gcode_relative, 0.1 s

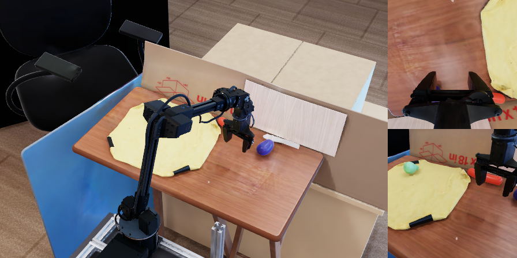R 342 -90 64, 0 0 -100, 19 98 0, 52. Camera -566 -474 987, 65 37 -67, 50 -87 0

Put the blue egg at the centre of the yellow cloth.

G91 G1 X0.7 Y-0.8 Z-0.3
